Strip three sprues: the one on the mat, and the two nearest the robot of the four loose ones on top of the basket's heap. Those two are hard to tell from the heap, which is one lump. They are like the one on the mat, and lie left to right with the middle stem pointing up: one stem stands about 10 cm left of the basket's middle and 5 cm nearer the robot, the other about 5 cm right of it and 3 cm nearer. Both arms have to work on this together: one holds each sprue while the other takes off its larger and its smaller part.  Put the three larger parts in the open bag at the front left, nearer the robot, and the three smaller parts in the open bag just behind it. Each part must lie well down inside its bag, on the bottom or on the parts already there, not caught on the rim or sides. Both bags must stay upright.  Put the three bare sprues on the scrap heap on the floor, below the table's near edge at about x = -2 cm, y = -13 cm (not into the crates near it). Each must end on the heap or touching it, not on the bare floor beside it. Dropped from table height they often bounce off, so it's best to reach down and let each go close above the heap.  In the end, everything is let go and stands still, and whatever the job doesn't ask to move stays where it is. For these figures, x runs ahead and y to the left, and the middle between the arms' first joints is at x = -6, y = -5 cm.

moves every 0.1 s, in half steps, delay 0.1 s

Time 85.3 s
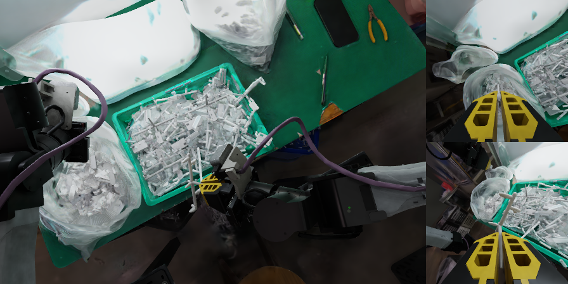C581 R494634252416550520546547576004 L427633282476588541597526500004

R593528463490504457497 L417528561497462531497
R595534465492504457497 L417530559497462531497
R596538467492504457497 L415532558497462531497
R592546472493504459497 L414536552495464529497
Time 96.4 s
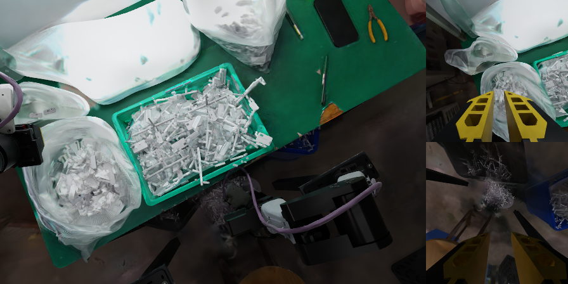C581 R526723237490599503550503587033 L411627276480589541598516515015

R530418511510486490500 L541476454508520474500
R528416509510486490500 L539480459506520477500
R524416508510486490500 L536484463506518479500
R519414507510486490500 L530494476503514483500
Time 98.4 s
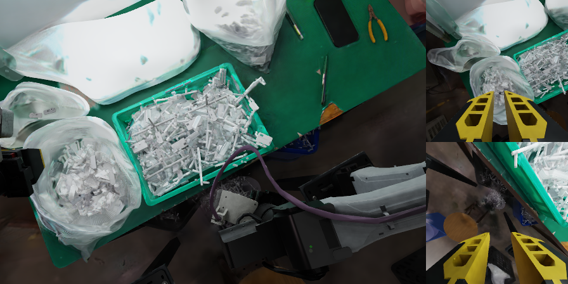C581 R519655240487599507526496597033 L418621267499588548600499504015

R432472538507484495500
R426484539506486497500
R423490538506486497500
R421498536504488497500
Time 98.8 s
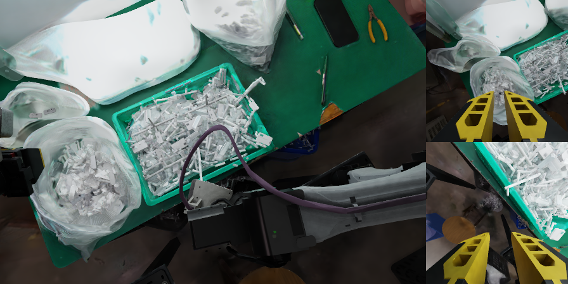C581 R507651246488599509522494597033 L418621267499588548600499504015

R419500537504488499500
R417500537502488500500
R417502537502488500500
R417502535502490500500
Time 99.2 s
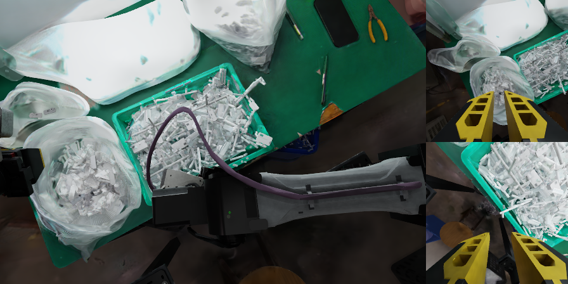C581 R494651252487599510519493598033 L418621267499588548600499504015

R421504534502490498500
R447504522502492498500
R455506520499492496500
R463504519499492496500
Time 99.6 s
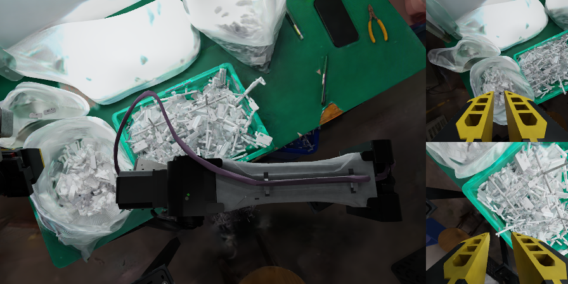C581 R482651257486598510517492598033 L418621267499588548600500504015

R455504520500494498500
R462508517500494498500
R472510513499494496500
R477508510499494496500
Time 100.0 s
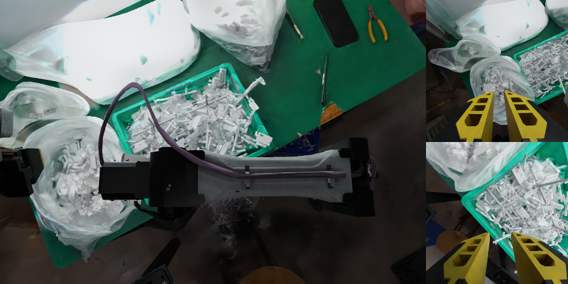C581 R476651260485598511515491599033 L418621267498588548600500504015

R477506510
R479508510
R479508508
R481510507
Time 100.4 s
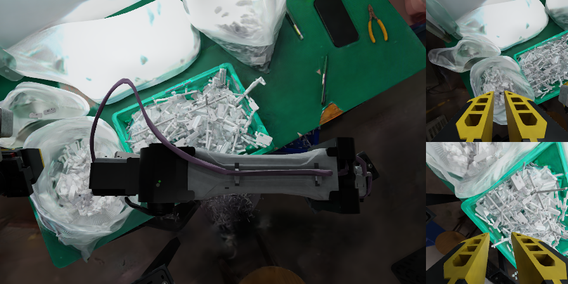C581 R473651261485598511514491599033 L418621267498588548600500504015

R479510508
R487510506
R493510505
R496510503
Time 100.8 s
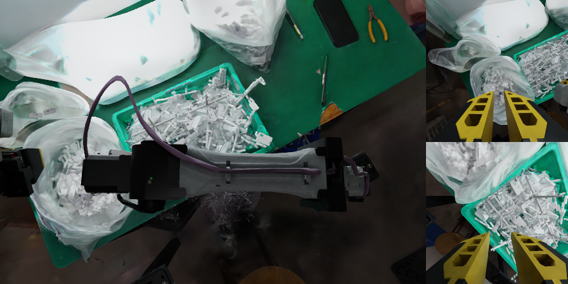C581 R470651262485598511513491599033 L418621267498588548600500504015

R496510503
R494510503
R494510501
R494508501
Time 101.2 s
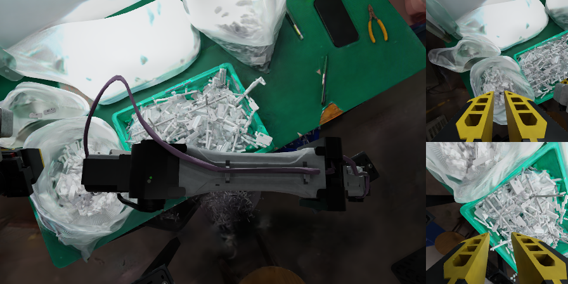C581 R470651262486598511513491599033 L418621267498588548600500504015

R496506499
hold
hold
hold
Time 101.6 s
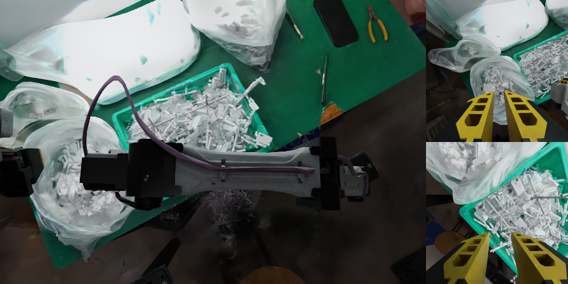C581 R470652262487599510512492599033 L418621267498588548600500504015

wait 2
R501520504501500496500
R503540504501500492500
R503556506502500489500
R505564507502500487500
R501560508502498489500
R499544506503498493500
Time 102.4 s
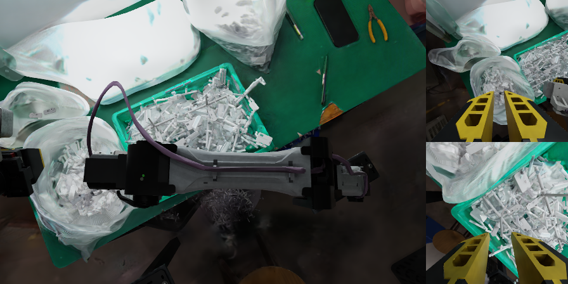C581 R471659263492599510512491599034 L418621267498588548600500504015

R499536506
R501530506503500495500
R503530506503500495500
R501530506503500495500
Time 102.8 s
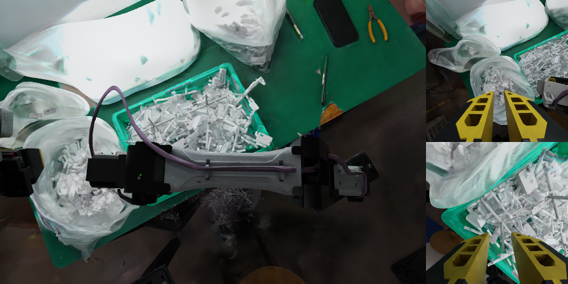C581 R470663263494599510511491599033 L418621267498588548600500504015

R503530508503500493500
R503532508505500493500
R505528507505500493500
R505520505503500495500
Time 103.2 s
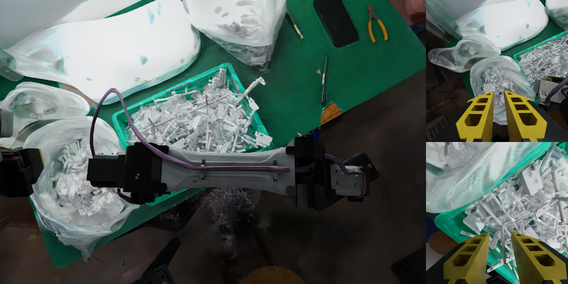C581 R470666263495599510511491599034 L418621267498588548600500504015

R505514505
R507514505
R507514505
R507514505
R505508505
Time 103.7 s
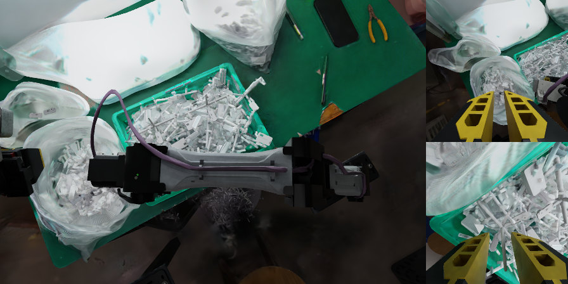C581 R470668263496599510511490599033 L418621267499588548600500504015

R503504504
hold
hold
hold
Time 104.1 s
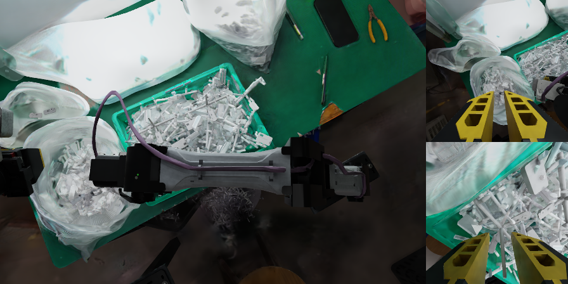C581 R471669264497599511511489599034 L418621267499588548600500504015

hold
hold
R500498500500500500466 L500500500500500500525
R500498500500500500466 L500500500500500500525
R500498500500500500486 L500500500500500500513
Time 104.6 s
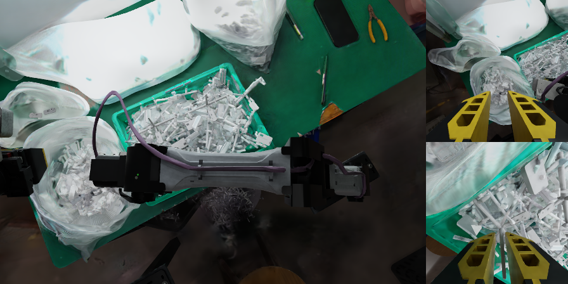C581 R471669264497599512511488599009 L418621267499588548600500504033

R497498496
R497498496
R499498496
R501474496499498508497
R503448495502498514497
R502422498510490521497
R498394500517482527497
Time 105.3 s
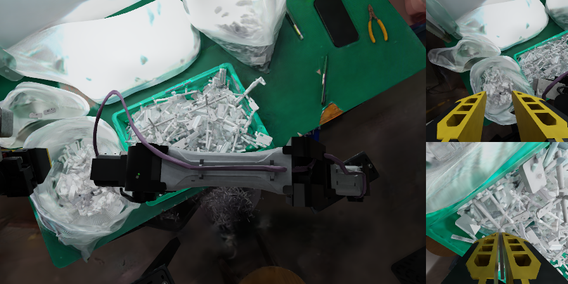C581 R471668264497599512510488599004 L418621267499588548600500504040

R491384508528476532497
R489388506536470532497
R487410506540466530497
R487426508541466527497
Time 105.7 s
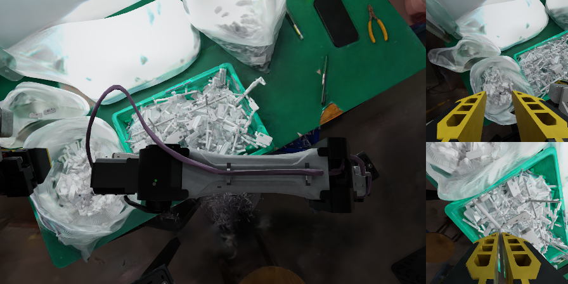C581 R471654265483596521501479598004 L418621267499588548600500504040

R484434513543466527497
R478434514544466531497
R476434512543466535497
R473434511543466537497
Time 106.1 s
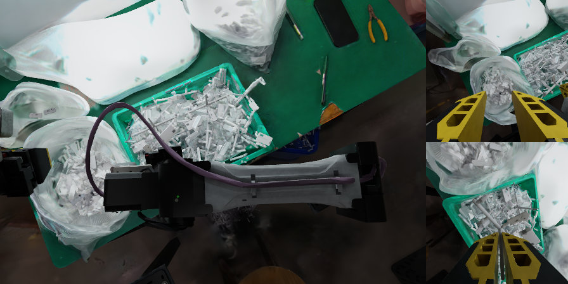C581 R471650266471590533486462591004 L418621267499588548600500504040

R470434511543466539497
R465434510543466539497
R465436508542466541497
R465434506542466541497
